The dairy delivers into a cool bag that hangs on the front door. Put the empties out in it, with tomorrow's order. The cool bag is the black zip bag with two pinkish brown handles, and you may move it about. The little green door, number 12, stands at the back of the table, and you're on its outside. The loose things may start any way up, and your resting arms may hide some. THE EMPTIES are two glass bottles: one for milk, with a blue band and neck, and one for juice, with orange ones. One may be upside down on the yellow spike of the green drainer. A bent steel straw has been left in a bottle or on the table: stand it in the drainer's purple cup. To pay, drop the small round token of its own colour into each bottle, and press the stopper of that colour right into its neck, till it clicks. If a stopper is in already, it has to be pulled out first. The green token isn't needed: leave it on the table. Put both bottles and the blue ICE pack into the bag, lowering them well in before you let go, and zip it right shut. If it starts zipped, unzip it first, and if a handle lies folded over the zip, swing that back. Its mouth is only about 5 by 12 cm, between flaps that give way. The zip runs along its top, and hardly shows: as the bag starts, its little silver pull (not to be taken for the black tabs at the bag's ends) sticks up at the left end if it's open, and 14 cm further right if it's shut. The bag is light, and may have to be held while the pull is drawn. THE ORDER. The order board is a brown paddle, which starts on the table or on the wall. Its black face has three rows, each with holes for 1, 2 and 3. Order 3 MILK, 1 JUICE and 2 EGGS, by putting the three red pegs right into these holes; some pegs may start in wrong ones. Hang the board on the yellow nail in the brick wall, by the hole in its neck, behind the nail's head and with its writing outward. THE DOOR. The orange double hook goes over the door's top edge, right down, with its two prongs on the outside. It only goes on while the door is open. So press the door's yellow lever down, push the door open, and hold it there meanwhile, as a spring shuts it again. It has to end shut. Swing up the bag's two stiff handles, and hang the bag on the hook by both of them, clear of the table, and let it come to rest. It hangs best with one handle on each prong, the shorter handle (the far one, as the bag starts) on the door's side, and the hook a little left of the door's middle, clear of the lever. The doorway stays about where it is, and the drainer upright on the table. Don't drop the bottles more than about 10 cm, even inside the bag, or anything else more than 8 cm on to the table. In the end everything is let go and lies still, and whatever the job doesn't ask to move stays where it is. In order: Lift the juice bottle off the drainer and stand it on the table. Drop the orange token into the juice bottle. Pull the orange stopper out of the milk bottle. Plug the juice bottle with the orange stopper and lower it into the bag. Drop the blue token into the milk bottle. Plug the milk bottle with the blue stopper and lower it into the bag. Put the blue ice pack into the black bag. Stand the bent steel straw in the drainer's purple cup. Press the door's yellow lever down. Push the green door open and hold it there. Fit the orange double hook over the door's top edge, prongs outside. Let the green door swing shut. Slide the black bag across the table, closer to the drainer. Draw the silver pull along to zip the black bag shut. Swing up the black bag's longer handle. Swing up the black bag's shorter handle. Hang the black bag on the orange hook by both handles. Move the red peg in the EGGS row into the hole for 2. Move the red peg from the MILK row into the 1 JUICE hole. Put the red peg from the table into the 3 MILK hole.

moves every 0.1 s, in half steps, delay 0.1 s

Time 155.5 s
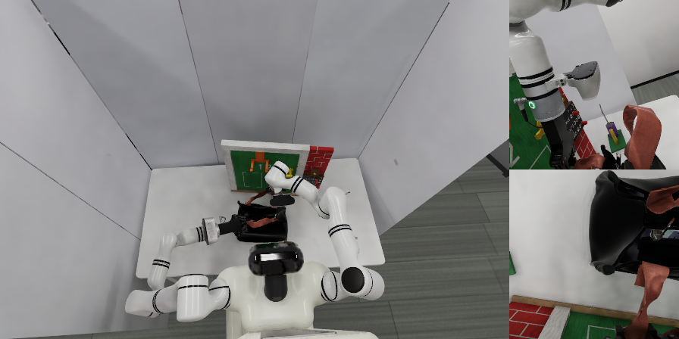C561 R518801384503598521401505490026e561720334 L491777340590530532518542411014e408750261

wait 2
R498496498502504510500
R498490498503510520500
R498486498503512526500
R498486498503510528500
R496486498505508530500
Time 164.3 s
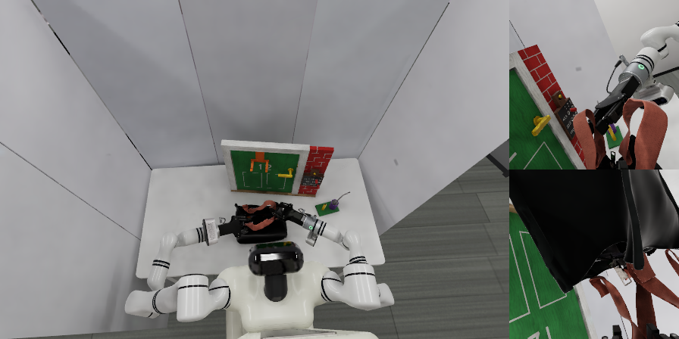C561 R514779358413509548452473417032e595763267 L490779339589531532518542411026e408750261

R504498506 L502492504
R502498504 L500494502
R498498504504498488500 L500494508488494496500
R496500506507496476500 L498492514476490491500
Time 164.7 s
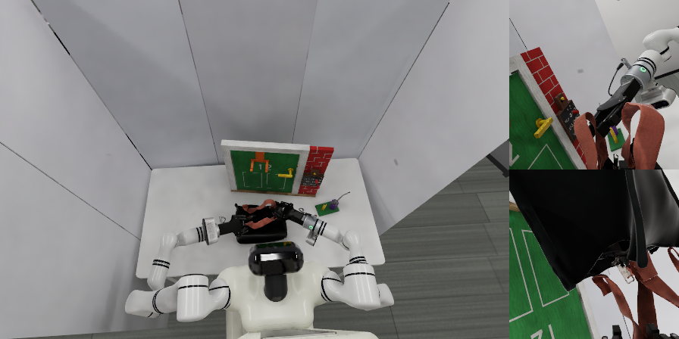C561 R514779359413511549450475417032e597762268 L491777340589531533521538410026e408749262

R494502506509494466500 L498492518470490489500
R494504506509494462500 L497494522466488487500
R494502506513494462500 L497496532462480485500
R496504506513494462500 L495500538458474483500
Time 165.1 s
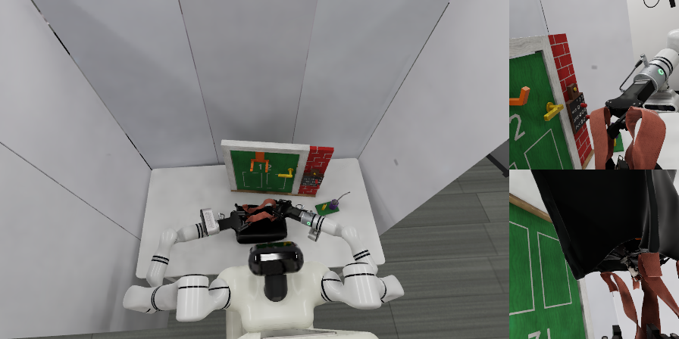C561 R513780360416529547449491414032e604758274 L490776345589530535534511406026e406748264

R498500514499500478500 L491508550453468479500
R497498520488508496500 L488514558447462475500
R499500522482512506495 L491518552455464477500
R499498522480514511495 L491520542464468481500
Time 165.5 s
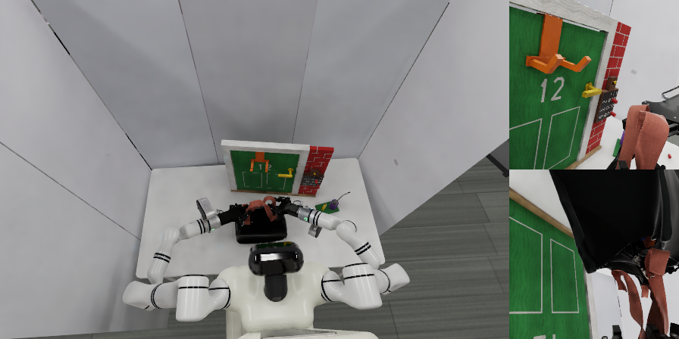C561 R512780364421537548444487418031e607756280 L488778356583530547554471421026e406748266

R500498518484512510500 L491520532472476485500
R498502514488508508500 L493514522480484487500e512512498
R498502508494504504500 L498508510490492494500e510512498
L500504502
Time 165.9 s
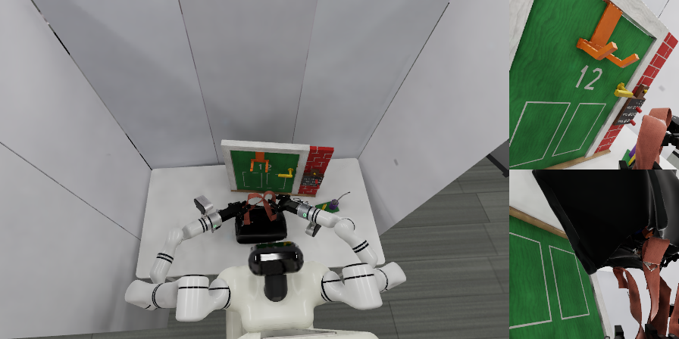C561 R512779367422537550440477424027e606757281 L487781361579530553561455434026e407749267

hold
hold
hold
R500500498500498500472 L500502500500500500475
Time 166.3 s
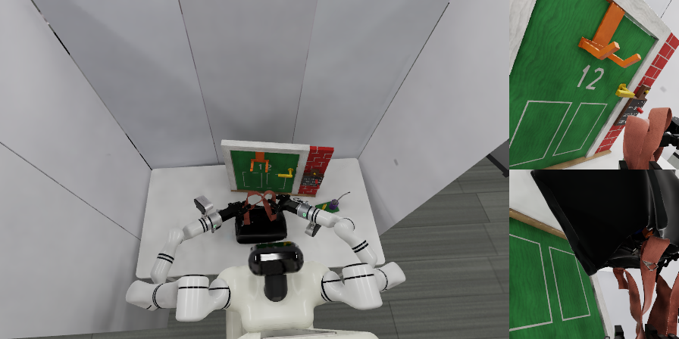C561 R512780367422537550440477424027e606757281 L487781361579530553561455434026e408749267

R500500500500500500472 L500502500500500500475
R502500500500500500479 L500502500500500500486
R502500500500500498479 L500502500500500500490
R502500502500500500479 L500500500500500500490
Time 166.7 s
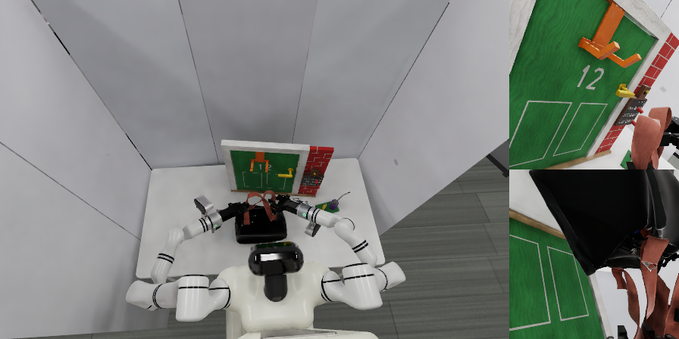C561 R512779366422537549440476424021e606757281 L487781361579530553561455434011e408749267

L500500500500500500490
hold
hold
hold
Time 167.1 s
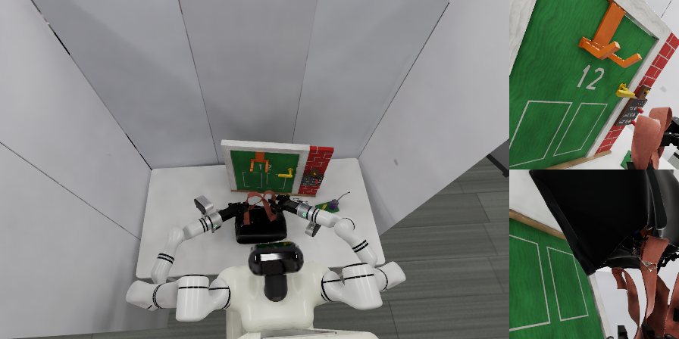C561 R512779366421537549441476423021e606756282 L487781361579530553561455434011e407748268

hold
R500478508 L498478506
R498454514500502500490 L496454512
R497442524504508498490 L493442530502508500490
R497444530504512498490 L491446542502514502490
R497448536504516498490 L493446554502516502490
